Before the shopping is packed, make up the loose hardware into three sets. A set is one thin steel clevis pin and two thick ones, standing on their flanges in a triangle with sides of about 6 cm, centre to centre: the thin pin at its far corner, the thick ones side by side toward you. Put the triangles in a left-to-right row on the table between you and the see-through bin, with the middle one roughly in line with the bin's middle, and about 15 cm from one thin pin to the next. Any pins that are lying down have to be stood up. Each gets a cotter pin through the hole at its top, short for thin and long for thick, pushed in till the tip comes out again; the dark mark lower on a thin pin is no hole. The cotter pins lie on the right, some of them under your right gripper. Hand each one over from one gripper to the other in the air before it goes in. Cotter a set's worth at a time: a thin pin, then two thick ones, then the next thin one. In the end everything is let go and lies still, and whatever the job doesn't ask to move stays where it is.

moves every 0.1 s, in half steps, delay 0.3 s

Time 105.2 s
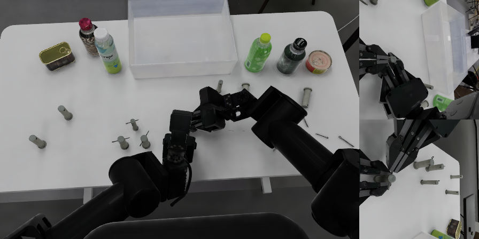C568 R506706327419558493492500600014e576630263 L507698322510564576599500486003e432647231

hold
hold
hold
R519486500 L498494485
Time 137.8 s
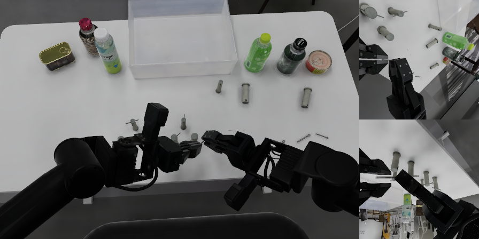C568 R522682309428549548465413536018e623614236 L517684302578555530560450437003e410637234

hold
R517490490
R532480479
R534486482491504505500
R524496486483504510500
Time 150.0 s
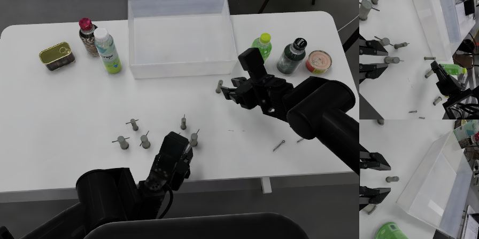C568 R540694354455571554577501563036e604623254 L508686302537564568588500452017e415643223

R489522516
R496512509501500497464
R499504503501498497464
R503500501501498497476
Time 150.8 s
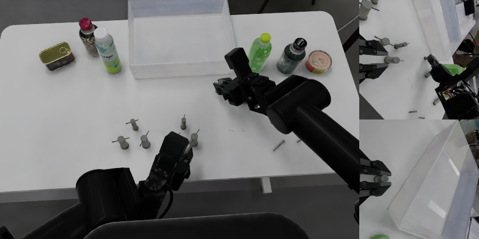C568 R535702360455571554577500564013e593625260 L508686302537563568588500452017e415643223

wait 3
R505484485
R508468470500502500490
R516468456500514500490
R515476447500522500490
R518490424498534501490
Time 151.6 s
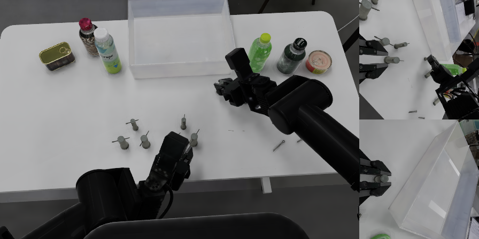C568 R536701358455571554577500563013e596625258 L508686302537563568588500452017e415643223

R522496412500544500490
R518506413499542503490
R514506426500536504490
R515516440501520502490
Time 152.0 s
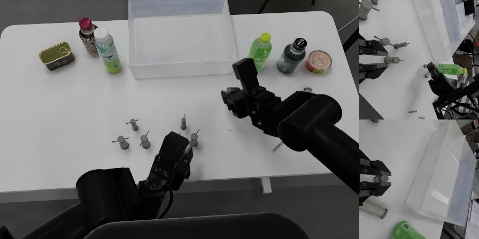C568 R541696347469571563589499545013e604627248 L508686302537564568588500452017e415643223

R514526445501508502490e509514448
R511524468e503512466
R502520485
R500508500
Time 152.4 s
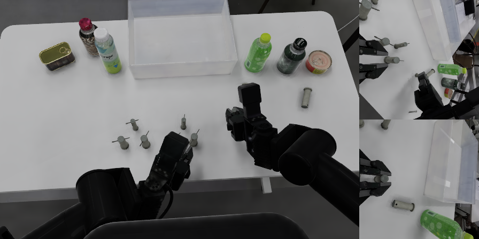C568 R544699333482571568596499526013e607632235 L508686302537564568588500452017e415643223

R502506499
R500502500500500500516
R500502500500500500516
R500500500500500500514
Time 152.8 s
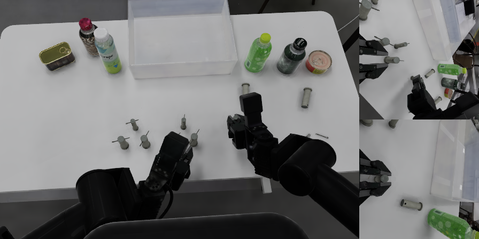C568 R545702330482571569597500525013e607633232 L508686302537564568588500452017e415643223

hold
hold
hold
hold
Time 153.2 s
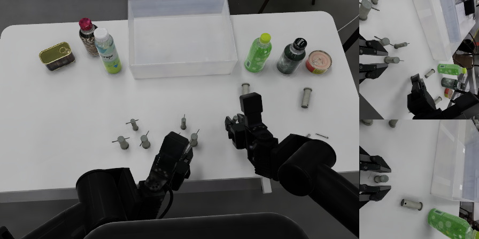C568 R545702330482571569597500525028e608633231 L508686302537564568588500452017e415643223

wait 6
R503482486
R507464473
R521452464499496498500
R529448459496494498500
R557470475491484489500
R578492491485472483500
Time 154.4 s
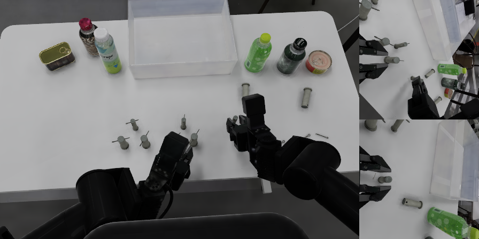C568 R546698327482571568597500526028e611631230 L508686302537564568588500452017e415643223

R610504505482462478500
R625508507481456476500
R639512506481454476507
R636512505481454479507
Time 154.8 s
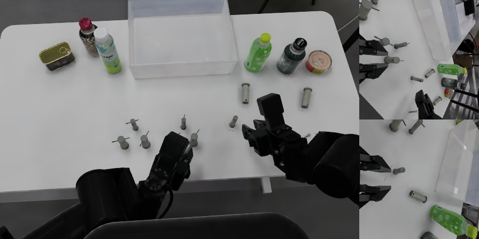C568 R557694321477578558591496542028e621620229 L508686302537564568588500452017e415643223

R637514503480452482507
R634514502480450486500
R624514501484456489500
R612514501486464492500
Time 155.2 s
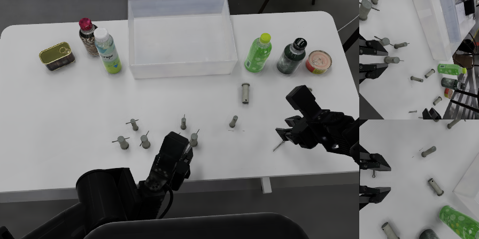C568 R582696321471588537569492572034e628607233 L508686302537564568588500452017e415643223

R582510500490474494500
R559508502493482497500
R526504501496490500500
R513502502
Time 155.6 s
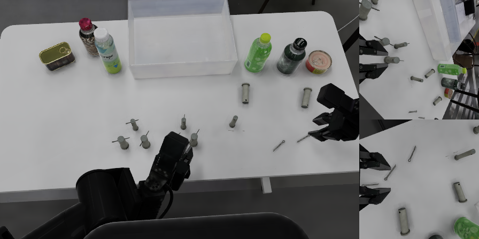C568 R605698321469593517543498590037e629604237 L508686302537564568588500452017e415643223

hold
hold
hold
hold
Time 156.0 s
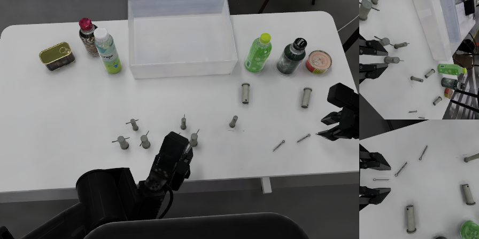C568 R610699321468594513537500593037e627604239 L508686302537564568588500452017e415643223

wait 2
R502518499502500499482
R502536499502500499482
R500548496497500499485
R500546496497500499494
R501534497
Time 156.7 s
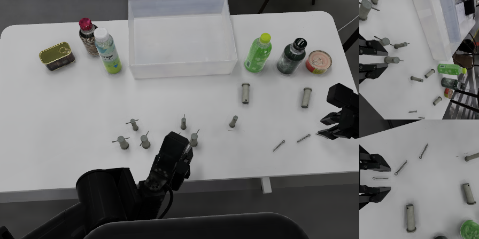C568 R610701322468594513537499593027e627605239 L508686302537564568588500452017e415643223

R503524498
R502512499500500500483
R501506497500500500483
R501504497500502500491
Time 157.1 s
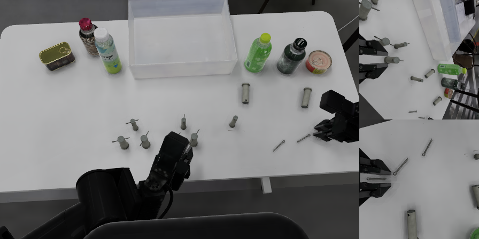C568 R610708321468594512537500593017e624609241 L508686302537564568588500452017e415643223

R501502497
R502504496
R502504496
R502502496
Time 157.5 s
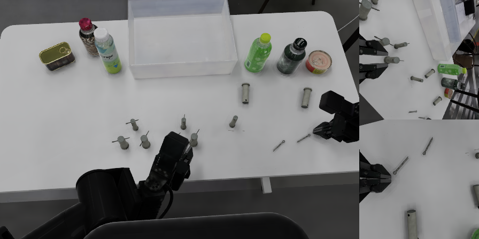C568 R610709322468594513537500593002e623610242 L508686302537564568588500452017e415643223

R501502497
R501504497
R501502497
R501502497
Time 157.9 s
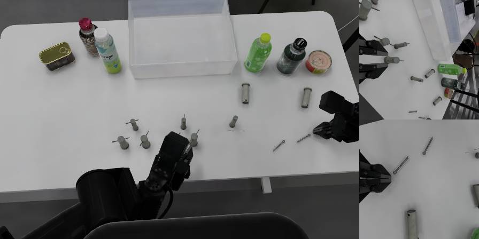C568 R610709322468594513537500593002e624609241 L508686302537564568588500452017e415643223

R501502497
R501502497
R501502497
R501480497 L503500501499502498500
R501456497 L508500502
R488444503501506502499 L510500506498502497500
R475446508504514502499 L513498506497504495500
R463460508505530509499 L514498508496504493500
R459470506504544511499 L518498510496504493500
R454476504504550514499 L523498512495506491500
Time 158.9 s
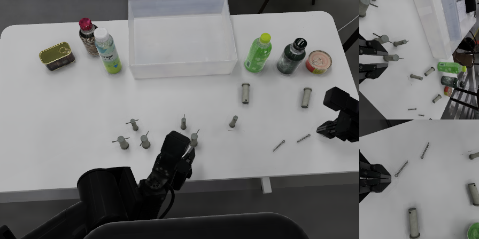C568 R609702321469594513541501591002e627606239 L510686302539564566587498451017e416643224

R446476504506550518499 L526496512494506490500
R446478504505550520499 L527496514494506490500
R448480503503550521499 L532496514493508488500
R448478503504550523499 L534496515492508486500
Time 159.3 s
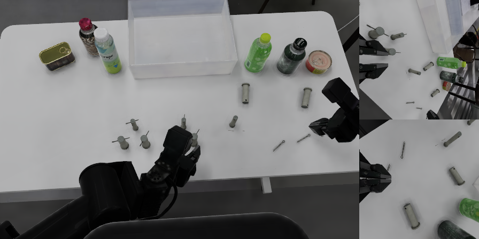C568 R601697322467591527569503573002e629603234 L514686303545564562585491448017e417643226

R448478503503550524499 L535496516490508487500
R448480503505548527499e498522466 L538496517490508487500
R446480504506546529499e496528463 L539496519490510487500
R446484499503546533499 L538496517489510486500
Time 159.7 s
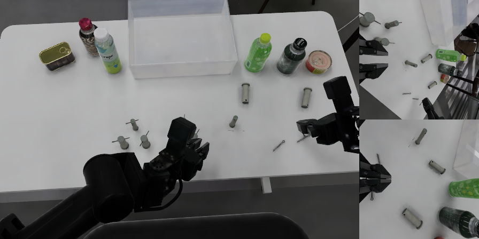C568 R590694322467585542590515542002e630605230 L521685305554563555580480444017e420644229

R447482501503546533499 L537494520490510487500
R447482501503544536499 L535496516491508489500
R443482499504542537499 L533496516491508489500
R444482500503542540499 L530496512491508489500
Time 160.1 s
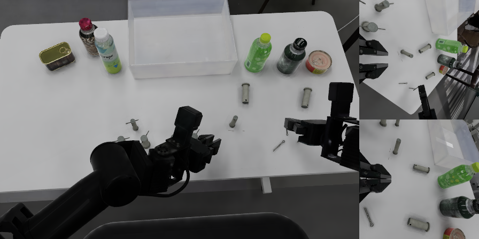C568 R580690323467576556594534510002e629609223 L529685307564561546574468441017e425644234

R443482499504540542499 L527496514492506491500
R444482500504538542499 L523496512493506492500
R444482500503536545499 L521498511494506494500
R447480501503534545499 L517498509494504494500
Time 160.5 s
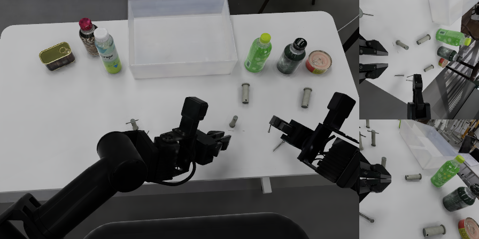C568 R569687323467565568580558483002e626617216 L536684309571559538567458439017e429644239

R450480502505532544499 L516498507495504496500
R462484502504524535499 L510498506498504497500
R472488503502518527499 L510498506498502497500
R490488506501510513499e476520487 L507500503
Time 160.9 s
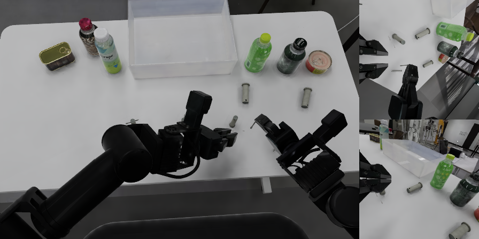C568 R558684323467553578552579468002e617628208 L540684311575557533563452439017e432643242

R496492505 L504498502
R505492504
R502494503
R502494503
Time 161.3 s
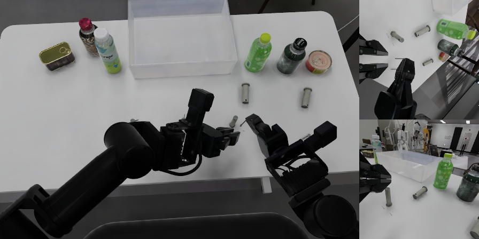C568 R553682323467548581535586464002e611634204 L541684311576556532562451439017e433643243

R502494503
R500496504
R499496503
R501498502
hold
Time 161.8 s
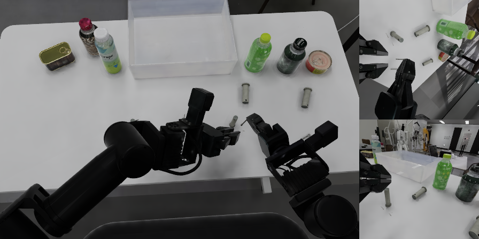C568 R553682323467548582535586464002e610634204 L541684312577556532562450439017e434643243

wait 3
L509500511
L519500521
L524498525
L523498523
L515498517
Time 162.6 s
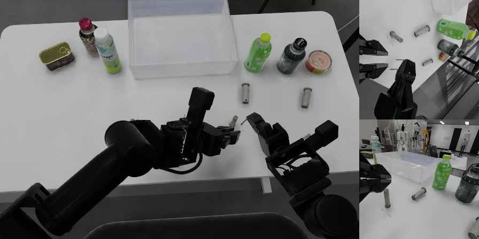C568 R553682324468547582535586464002e610634204 L542684312577556531562450439017e434643244

L512498512e502488522
L506500506500500500483e497490518
L498502504501502502483
L497502502500500500491
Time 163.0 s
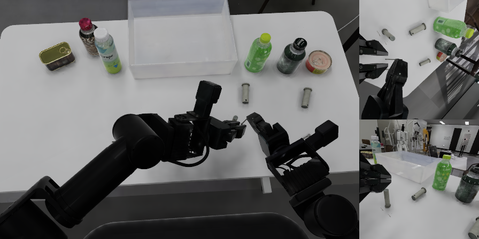C568 R553682324468547582535586464002e610634204 L546684316577556531561450439017e438642248

hold
hold
hold
R500500500500500500521
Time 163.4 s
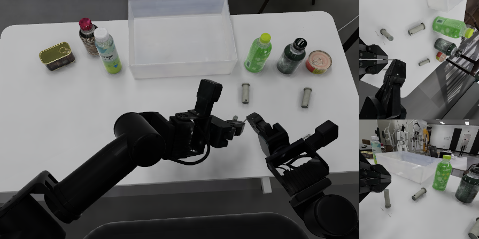C568 R553681324467547582535586464002e610634204 L546684317577556531561450439002e438641250

R500500500500500500521
R500500500500500500517
R500500500500500500505
hold
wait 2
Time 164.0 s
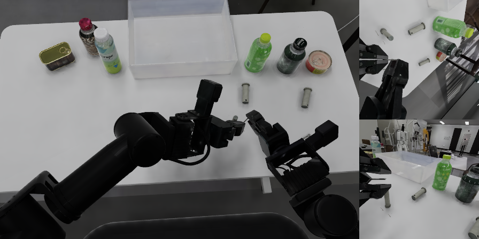C568 R553682324467547582535586464021e611634204 L547684317577556531561450439002e438641250

hold
R506490483
R514480464
R512484465503490493500
R508494474503480486500
R506504490507468477500 L498500501501500502498
R501508502510460471500 L497502499e490492511
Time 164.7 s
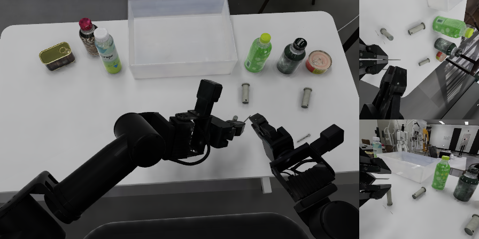C568 R555680320467547582536586465022e614631202 L547684317577556531561450439003e438641250

R502518511514456468500 L493504497506498506498e485492506
R498520513517454469500 L487508498511496510498
R500522512518454471500 L487508494514494512498
R501520513519454473500 L482512490515492517498
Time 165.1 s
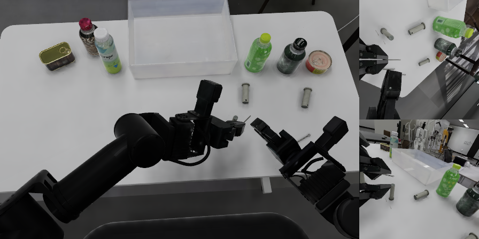C568 R556681318456549575557580481022e621623206 L546684317576556532562451439003e437641250

R501522513520454474500 L481514483517492520498
R501522513522454475500 L478516483520492523498
R501522513523456477505 L478518483519492524498
R499522514524456478505 L481518483518490522498
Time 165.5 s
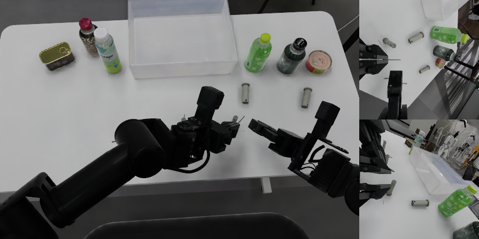C568 R555685320442550565573567514022e624620215 L542686317568560542570465438003e435641248

R497522514526456482500 L484516484516492523498
R495522512527456484500 L487518482513494522498e503500501
R495522512530456484500 L492516486510496517498e502498503
R495520512531456486500 L493516492510496513498
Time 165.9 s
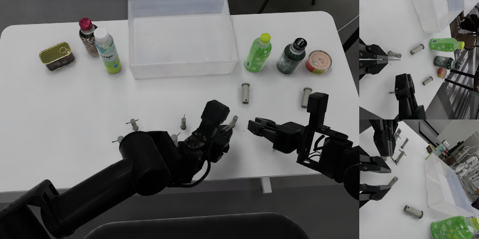C568 R556689322431549553572548550026e623620223 L537689316553563556579487440003e434642245

R495520512531458489500 L495526499506498506498
R495520512532458491500 L501540497
R494520510534460494500 L503538501
R494520510534462494500e440536545 L507528503
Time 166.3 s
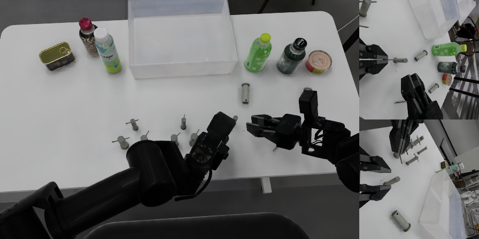C568 R555693324421547539555526580026e618624230 L535692314544564563582500443003e435643244

R488530514521476497500 L511514507
R479534524512488500500 L512506512
R466538520506494499500 L512498512
R453538519 L509498511
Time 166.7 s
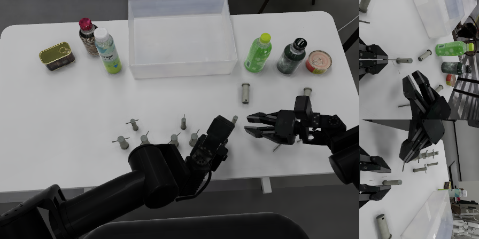C568 R553697325414544525530504595026e609630238 L535698315544564563582500443003e436643244

R458528511 L508498509e504492519
R467516508 L506498510e502490520
R484508505500500500474 L504498507
R492502502500500500474
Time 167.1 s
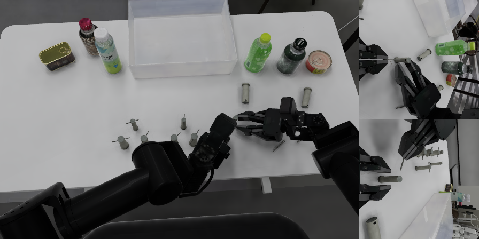C568 R547704328413543524526500597026e597634246 L537699317544564563582500442003e438643245

R497500499500500500484
R497500499500500500488
R497500499500498500488
R497500499500498500488
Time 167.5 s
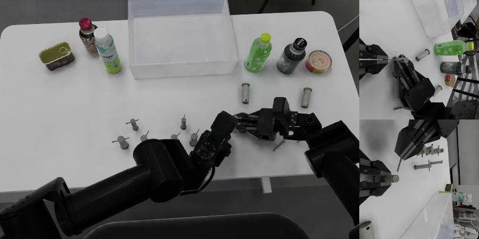C568 R544706329413543524527500596013e593635247 L537698318544564563582501442003e438642247

hold
hold
hold
hold
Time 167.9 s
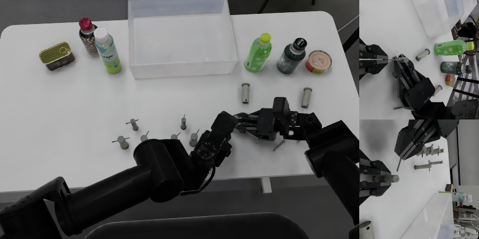C568 R544706329413543524526500596013e593635248 L538698318544564563582500442003e438642248

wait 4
L499500503
L500498504
L502498503
L503500505
L503500505
L502500503
L502500503
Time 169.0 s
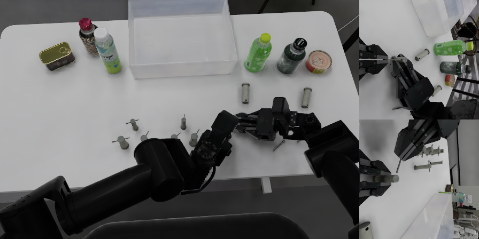C568 R544706329413543524526500597013e593635248 L538698318544564563582500442003e439642248

L500500504e495492512
L500498504e495492515
L497500507
L497500507
